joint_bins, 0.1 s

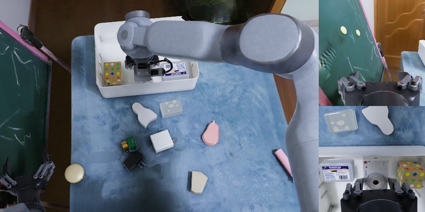R joints -143 -73 76 62 -7 19 -49, 673 -182 77, 29 -10 -95, 33 94 0, 57. L joints 77 -74 -30 -115 -14 25 -1, 535 219 132, 94 -13 -30, -14 -99 0, 90. Camera 127 22 1016, 39 -19 -90, -44 -90 0

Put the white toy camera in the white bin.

125 127 128 126 127 128 129 45 128 128 128 128 128 128 128 255
